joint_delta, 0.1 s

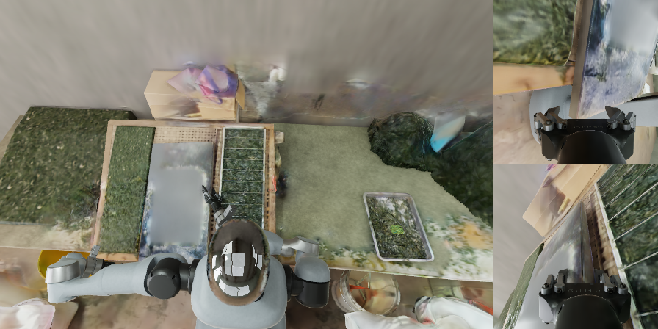R joints -39 80 -50 90 71 26 38, 501 212 155, 85 49 -19, 23 -67 -71, 49. L joints 115 -12 -13 -53 -72 13 82, 95 515 7, 8 -77 -63, -7 -64 77, 88. Camera -128 -16 1388, 54 2 -84, 5 -100 1

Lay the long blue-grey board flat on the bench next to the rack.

R500500500500500500500464 L446517514472580496496501
